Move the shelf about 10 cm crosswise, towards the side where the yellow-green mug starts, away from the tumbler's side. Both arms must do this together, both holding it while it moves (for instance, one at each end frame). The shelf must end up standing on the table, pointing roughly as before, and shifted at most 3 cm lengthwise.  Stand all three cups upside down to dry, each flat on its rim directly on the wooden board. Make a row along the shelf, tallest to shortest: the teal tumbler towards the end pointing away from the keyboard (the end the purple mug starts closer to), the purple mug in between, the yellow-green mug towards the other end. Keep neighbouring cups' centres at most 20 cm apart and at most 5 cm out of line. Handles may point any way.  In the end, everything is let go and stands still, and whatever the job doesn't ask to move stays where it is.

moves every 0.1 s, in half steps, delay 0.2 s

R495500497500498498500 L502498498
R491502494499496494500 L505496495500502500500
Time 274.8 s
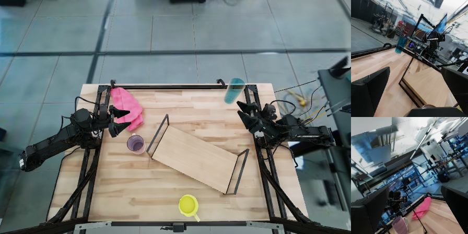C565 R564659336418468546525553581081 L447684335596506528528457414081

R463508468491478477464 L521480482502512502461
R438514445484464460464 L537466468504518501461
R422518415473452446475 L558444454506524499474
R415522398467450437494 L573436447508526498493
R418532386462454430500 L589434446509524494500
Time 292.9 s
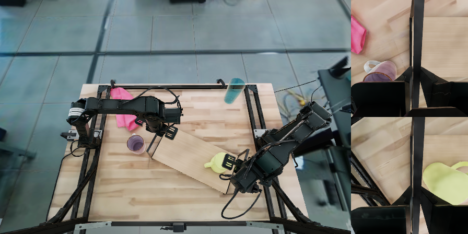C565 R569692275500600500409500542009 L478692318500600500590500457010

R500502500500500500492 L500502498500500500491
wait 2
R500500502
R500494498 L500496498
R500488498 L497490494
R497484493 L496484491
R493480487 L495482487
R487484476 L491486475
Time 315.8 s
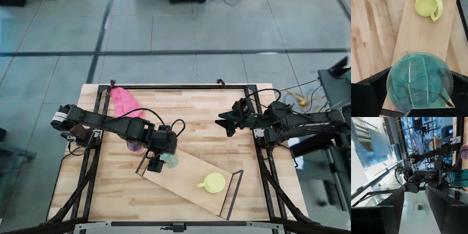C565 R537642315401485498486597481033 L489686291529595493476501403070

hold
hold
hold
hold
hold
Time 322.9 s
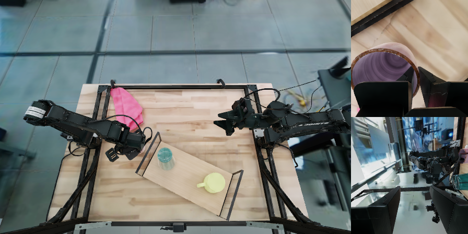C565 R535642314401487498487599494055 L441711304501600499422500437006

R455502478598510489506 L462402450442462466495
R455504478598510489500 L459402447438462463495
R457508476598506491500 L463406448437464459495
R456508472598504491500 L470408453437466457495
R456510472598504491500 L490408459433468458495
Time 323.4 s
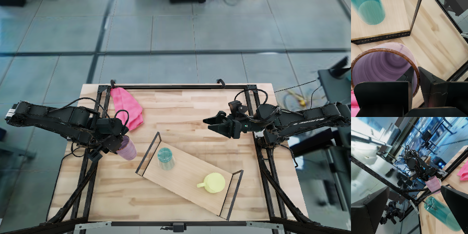C565 R525643309400496499496573568080 L433689293531588464442487420006

R455510470600502491500 L503408465431468460495
R457514470600500491500 L527406472430470465495
R457516468598498491500 L543402479427470469495
R458518463598494491500 L562402492424470476495
R460518463598494491500 L573406496423470480495
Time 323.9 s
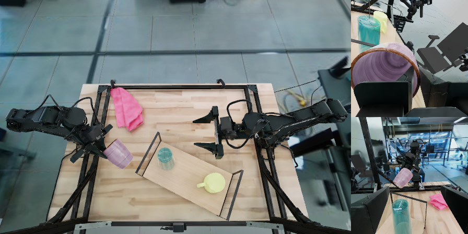C565 R514647301400505499499495600080 L435666284569541441457457421006

R462520463596492491500 L585418508420470489495
R464520464592492492500 L592428513419474493495
R475516474568494493500 L596452524418478496495
R482512479546494495500 L595470528418478498495
R490504492520498498500 L591498539420480499495
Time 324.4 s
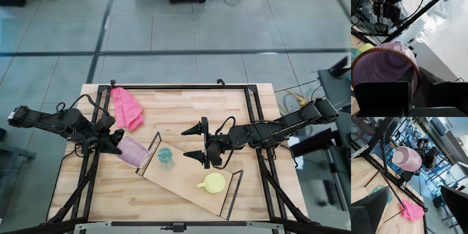C565 R504653292401514499488421559080 L460646284588492452470414460006

R497502496508500500500 L584510543424482499495
L558518538445488499495
L536516528461492499495
L515508513481496498495
L505500503491498498495
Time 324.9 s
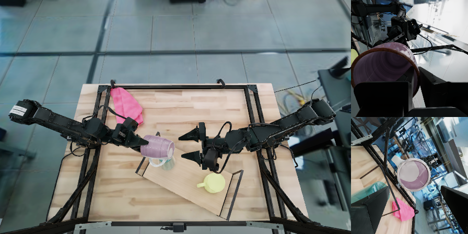C565 R503653290401515499487416552080 L477648293593474476474404504006

L500496500
hold
L500496502
L500496502
L498494500
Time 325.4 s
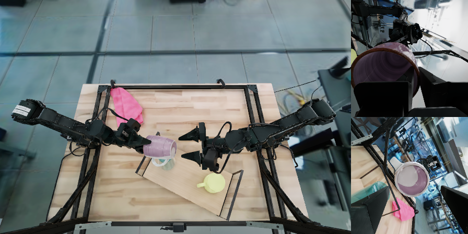C565 R503653291401515499487416552080 L478650294594472479474404509006

L498496500
L500496500
L500494500
L498494500
L498496502
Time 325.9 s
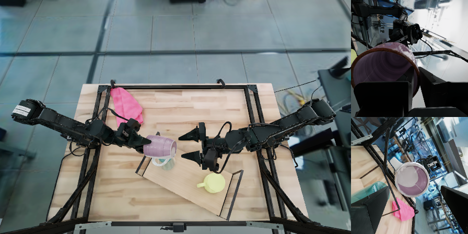C565 R503653291401515499487416552080 L478650294594472479474404509006

L498496502
L500496500
L500496500
R498500500 L498494500
R496502499 L498494502
R485506499500498500500 L498494502
R476506501502496500500 L500496500
R467506500 L500496500
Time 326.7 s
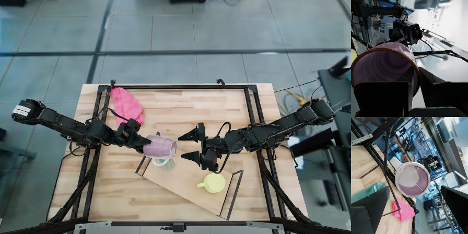C565 R502654291401515499487416552080 L478650294594472479474404509006

R465506499 L500496500
R465504499 L498494500
R467502498 L498494500
R475502499 L500496502
R482502500 L500496502
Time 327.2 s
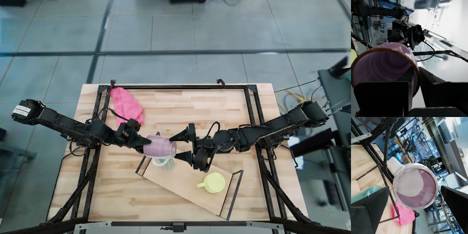C565 R494656291401515498486415551080 L478650294594472479474404509006

R490502500 L498494500
R496498499 L498494500
R500500500500500500460 L500496500
R500500500500500500460 L498494500
R500498500500500500460 L498494500
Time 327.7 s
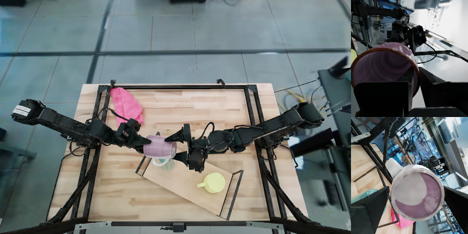C565 R491656290401516498486416552078 L478650294594472479474404509006

R500500500500500500460 L500496502
R500498500500500502460 L498494502
L498494500
L500496500
L500494500
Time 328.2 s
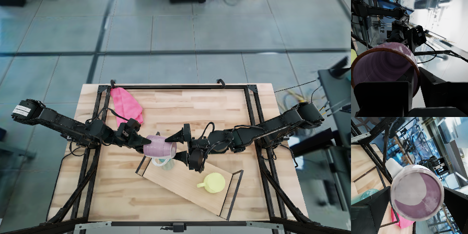C565 R491656290401515498486415551075 L478650294594472479474404509006

L498494502
L498494502
L500494500
L500496500
L498494500
L498494502
L500496502
L498494500
L498494502
L500496500
hold
L498496500
L498496502
L500496502
L500496500500500500529
L498496500502500500529
L498496502500500498522
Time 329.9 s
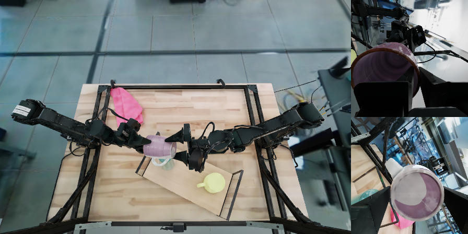C565 R491656290401515498486415551075 L478649294594472479473404509012

hold
R500494500
hold
hold
L492502502
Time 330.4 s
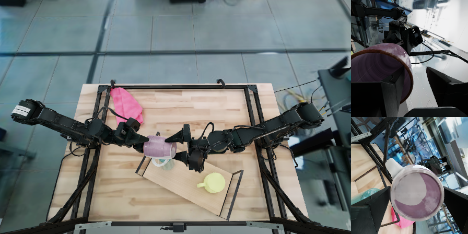C565 R491657290401516498486415551075 L478648294593471479472404509034

L484504503
R508498498 L459512508
R515496495 L437520512
R531494490497498496490 L439520512
R542494486495498495490 L453516511
R562502474480500481490 L475508507
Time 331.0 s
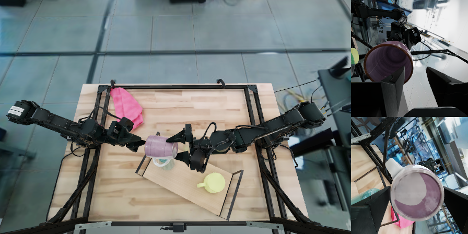C565 R494655290401515497485416552075 L468652296593471479472404509034

R578508462467500468490 L491504504
R591526464458508451490
R594542469458514441490
R573560480465522434490
R553574488474526432490
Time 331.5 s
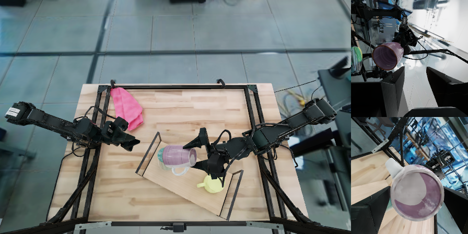C565 R514659282410544494466440573075 L464653297593471479472404509034

R520590488480528429490
R497604486482526428490
R477614488482524430490
R471620487481520432490
R474594491482514449490
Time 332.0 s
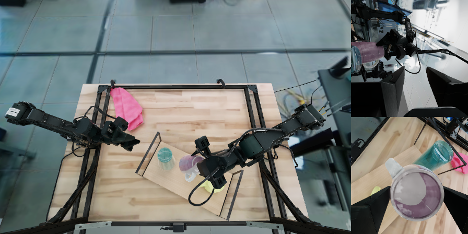C565 R519678279446584499461476589075 L464653297593471479472404509034

R482566493485508466490
R493530497493504485490
R500512500499502494490
hold
hold
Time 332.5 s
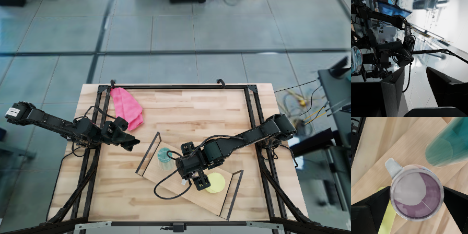C565 R514695277474596492465498594075 L464653297593471479472404509034

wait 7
R498502500
R500514498500498498490
R500524500
R500530500500496500490
R500532500
R500524500
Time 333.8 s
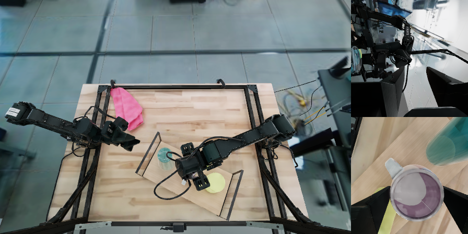C565 R515698277476597493465498593075 L464653297593471479472404509034

R500514500
R500506500
R500506500
R500506500
R502504500
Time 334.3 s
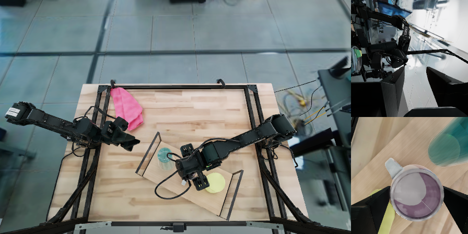C565 R514702277475596492463498593075 L464653297593471479472404509034

R502504502
R502504500
R502504500
R502504500
R500504502
R500504502
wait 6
R502502500500498498514 L500500500500500500540
R500502500500500498507 L500498498500500500540
R504486499500500500506 L500500500500500500534
R506468501 L500500500500500500514
R513438504 L500500500500500500505
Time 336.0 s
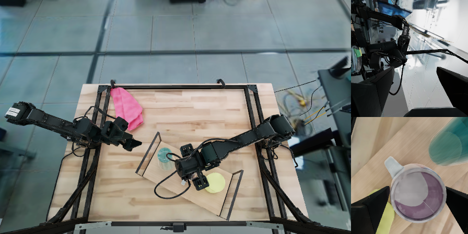C565 R515703277476597493463498593080 L464653297593471479472404509071

R517418505
R515426505
R513448504
R507474503
R502488502
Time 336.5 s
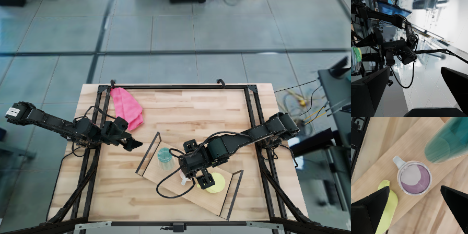C565 R518689278476597492463498593080 L464653297593470479472405509080

R500494500
R500494500
R500496498
hold
hold
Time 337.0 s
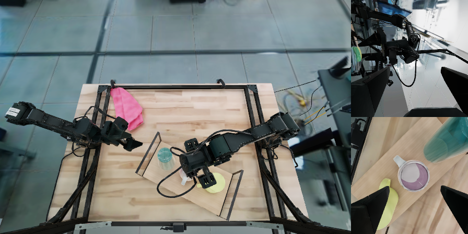C565 R518686278476597492463498593080 L464653297593470479472405509080

hold
hold
hold
hold
hold
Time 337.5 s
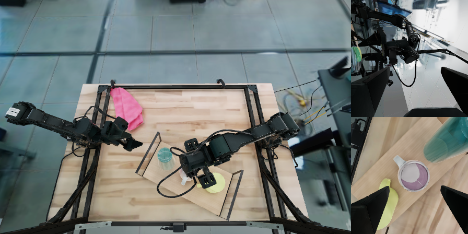C565 R518686278476597492463498593080 L464653297593470479472405509080

hold
hold
hold
hold
hold
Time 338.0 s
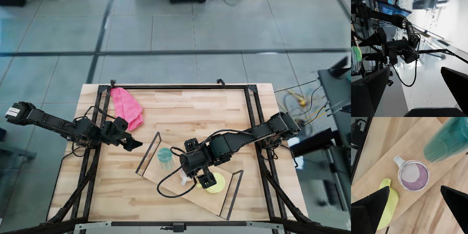C565 R518686278476597492463498593080 L464653297593471479472404509080

done
